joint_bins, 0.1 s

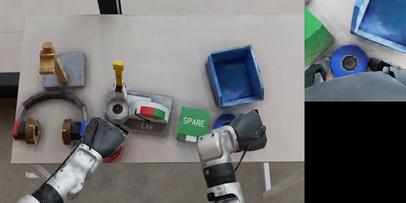R joints -34 -4 2 27 -19 73 -37, 342 -197 12, 43 25 -87, 52 -86 1, 65, tips -29 42 129, -28 114 127, -56 47 56. L joints -31 39 -61 8 45 15 3, 288 93 15, 2 -1 -100, 70 -72 2, 61, tips 14 42 127, 14 113 132, 44 34 51. Camera 39 1 1029, 34 -1 -94, -3 -100 0

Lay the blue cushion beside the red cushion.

128 128 128 127 128 129 128 128 128 128 128 128 128 128 128 128 128 128 128 128 128 128 128 128 128 128 128 128 128 128 128 128 128 128
